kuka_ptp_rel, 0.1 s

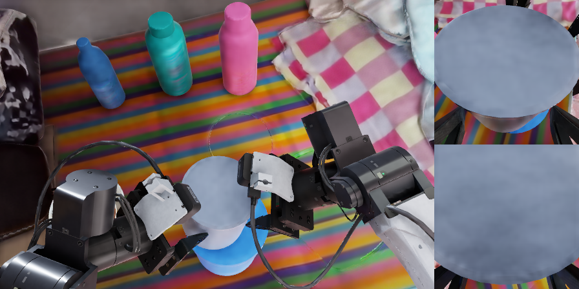R joints 25 76 81 -69 -40 -52, 214 -12 285, 4 73 -69, 100 -5 0, 70. L joints -18 49 69 -65 26 28, 183 95 309, 47 -61 -63, -82 -57 -6, 76. Camera 1 0 880, 47 8 -88, 3 -100 -7

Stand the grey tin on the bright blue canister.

R: PTP_REL {A1 -0.28, A2 0.17, A3 0.16, A4 -0.39, A5 -0.20, A6 -0.39}
R: GRIP(84.1)
L: PTP_REL {A1 0.43, A2 0.18, A3 0.14, A4 -0.38, A5 0.57, A6 0.43}
L: GRIP(86.6)
